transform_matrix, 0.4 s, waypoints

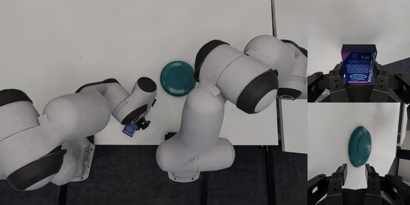R 288 -431 113, 17 82 -54, 11 53 84, 32. L 104 -18 67, -40 23 -89, -48 -88 -1, 48. Camera 77 -117 1206, 11 0 -99, 0 -100 0
right matrix: -0.979 0.108 0.172 0.288 0.203 0.533 0.822 -0.431 -0.002 0.839 -0.543 0.113; gripper: 0.032
left matrix: 0.786 -0.475 -0.395 0.104 -0.418 -0.880 0.225 -0.018 -0.455 -0.012 -0.891 0.067; gripper: 0.048

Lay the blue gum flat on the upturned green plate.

right matrix: -0.980 0.111 0.166 0.287 0.200 0.532 0.823 -0.431 0.003 0.839 -0.544 0.112
left matrix: 0.783 -0.463 -0.415 0.095 -0.410 -0.886 0.216 -0.013 -0.467 0.001 -0.884 0.077; gripper: 0.008
